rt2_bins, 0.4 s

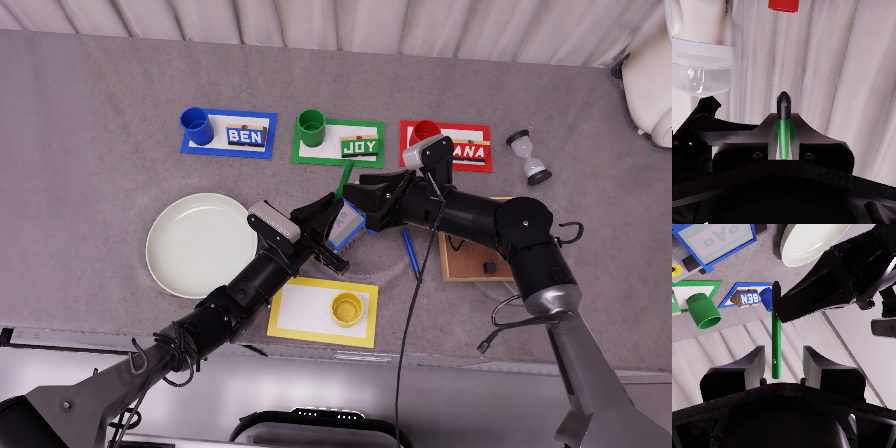R 418 -49 209, 39 83 -39, -65 55 53, 36. L 410 -11 165, 80 -60 -4, 59 80 -12, 9. Camera 152 -26 762, 35 1 -94, 5 -100 1

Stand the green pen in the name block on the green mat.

0 131 135 124 128 128 128 147 128 128 128 128 128 128 255
